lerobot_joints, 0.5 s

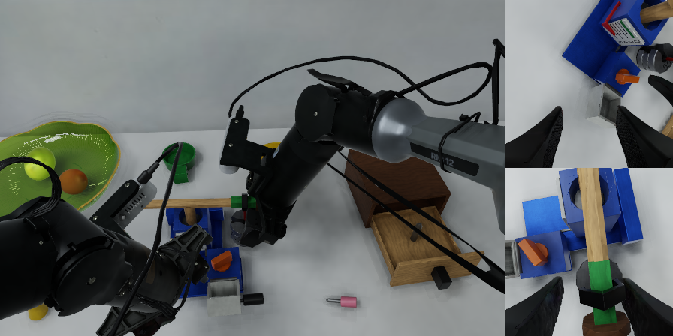R joints 34 123 -94 30 53 -65, 367 30 60, 5 42 -90, 99 -14 -1, 55. L joints -35 81 -42 3 30 -84, 246 112 92, 34 -22 -91, 61 -69 39, 49. Camera 8 25 540, 69 0 -72, -3 -100 -3
{"right_j1.pos": 33.5, "right_j2.pos": 123.0, "right_j3.pos": -94.4, "right_j4.pos": 29.6, "right_j5.pos": 53.1, "right_j6.pos": -65.0, "right_grip.pos": 55, "left_j1.pos": -35.1, "left_j2.pos": 81.3, "left_j3.pos": -41.8, "left_j4.pos": 3.2, "left_j5.pos": 29.9, "left_j6.pos": -83.7, "left_grip.pos": 49}

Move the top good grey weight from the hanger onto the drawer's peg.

{"right_j1.pos": 29.1, "right_j2.pos": 117.6, "right_j3.pos": -86.2, "right_j4.pos": 35.4, "right_j5.pos": 50.6, "right_j6.pos": -73.4, "right_grip.pos": 57, "left_j1.pos": -35.1, "left_j2.pos": 81.3, "left_j3.pos": -41.8, "left_j4.pos": 3.2, "left_j5.pos": 29.9, "left_j6.pos": -83.7, "left_grip.pos": 50}
